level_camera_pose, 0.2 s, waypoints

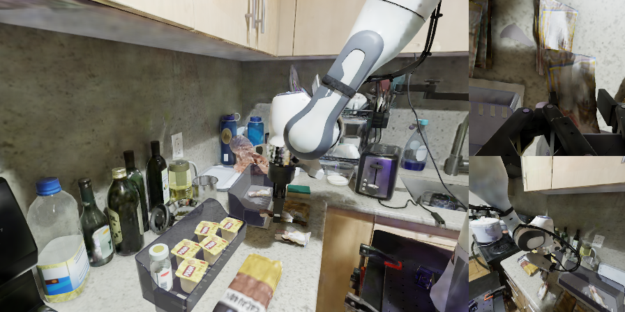R 127 383 633, -2 100 2, -19 2 -98, 46. Camera 487, 0 31 95, 100 -1 0
R532596408498600502481502402046

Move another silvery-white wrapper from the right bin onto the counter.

R534615395495600503468501405007
